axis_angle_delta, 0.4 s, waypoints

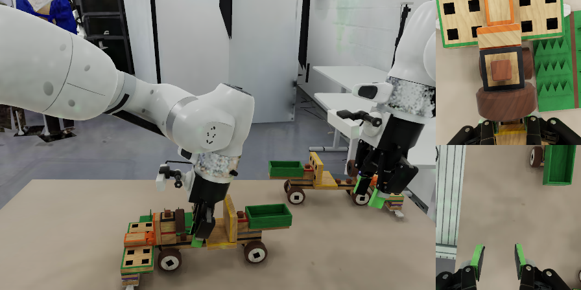R 416 -310 210, -5 24 -97, 99 13 -1, 40. L 493 20 59, -3 25 -97, 99 13 0, 31. Camera -138 -20 528, 93 -1 -36, -1 -100 0

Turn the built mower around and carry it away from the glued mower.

right position: 0.0 0.0 0.0; gripper: 4.1
left position: 2.7 4.6 6.9; rotation: -0.19 0.18 -0.96 24.3; gripper: 0.0
